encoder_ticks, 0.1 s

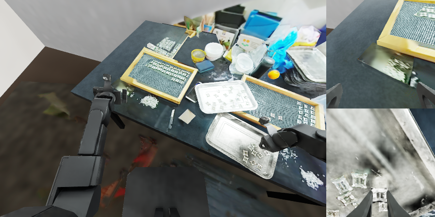R joints 0 66 40 -92 -60 -3 55, 353 -440 24, 0 0 -100, 30 -95 0, 19. L joints 6 -9 0 86 1 -1 -34, 613 273 97, 85 8 -52, 1 -99 -14, 99. Torso joints 33. Base. Camera 220 24 603, 49 0 -87, 0 -100 0
2051,2796,2506,1004,1360,2014,2671,19,2121,1945,2049,3030,2060,2039,1656,99,33,0,0,2048

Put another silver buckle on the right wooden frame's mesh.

2054,2816,2498,984,1343,2010,2682,12,2121,1945,2049,3030,2060,2039,1656,99,33,0,0,2048
